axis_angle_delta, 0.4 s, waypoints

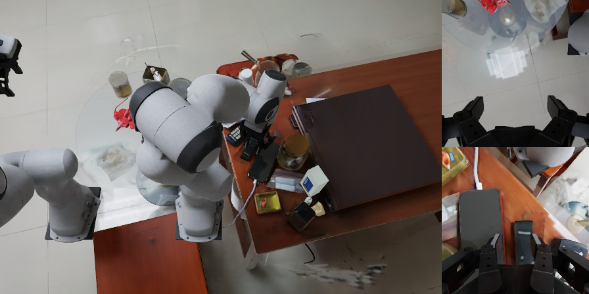R 175 -439 139, -27 15 -95, 50 87 -1, 40. L 292 359 370, 0 2 -100, -100 1 0, 85. Camera -391 -327 1260, 45 1 -89, 0 -100 0

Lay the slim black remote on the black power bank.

right position: 2.4 0.6 -0.9; rotation: 0.12 0.02 0.99 3.5; gripper: 4.0
left position: 0.0 0.0 0.0; gripper: 8.5
